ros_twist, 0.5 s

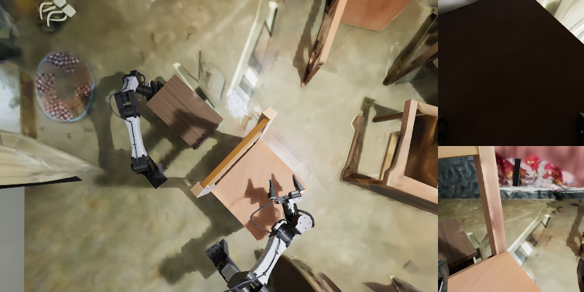R 459 -125 603, 44 89 -10, 90 -45 -2, 98. L 295 635 155, 50 -55 -66, 84 14 52, 98. Camera 289 88 1667, 5 6 -100, 77 -63 0

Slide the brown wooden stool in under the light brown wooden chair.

right_twist: {linear: {x: 0.000, y: 0.000, z: 0.000}, angular: {x: 0.00, y: 0.00, z: 0.00}}
right_gripper: {position: 0.098}
left_twist: {linear: {x: 0.032, y: -0.073, z: -0.003}, angular: {x: -0.07, y: 0.00, z: -0.11}}
left_gripper: {position: 0.098}
